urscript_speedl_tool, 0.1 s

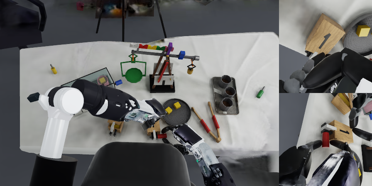R 88 871 290, -70 62 34, -10 -56 82, 18, tips 20 5 147, 12 48 145, 0 30 93, -13 21 91, -33 33 93. L 55 828 330, 22 97 -12, 77 -10 63, 0, tips 17 25 143, 28 51 134, 28 31 78, 40 30 74, 52 32 72. Camera 895, 0 88 48, 100 0 0

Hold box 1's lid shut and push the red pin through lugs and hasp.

speedl(in_tool([0.000, 0.000, 0.000, 0.00, 0.00, 0.00]), a=5) # right
rq_move(167) # right
set_thumb([-0.001, -0.010, 0.002]) # right
set_index([0.000, 0.000, 0.000]) # right
set_middle([0.000, 0.000, 0.000]) # right
set_ring([0.000, 0.000, 0.000]) # right
set_little([0.000, 0.000, 0.000]) # right
speedl(in_tool([0.011, 0.001, 0.002, -0.01, 0.04, -0.01]), a=5) # left
rq_move(255) # left
set_thumb([0.000, 0.000, 0.000]) # left
set_index([0.000, 0.000, 0.000]) # left
set_middle([0.000, 0.000, 0.000]) # left
set_ring([0.000, 0.000, 0.000]) # left
set_little([0.000, 0.000, 0.000]) # left
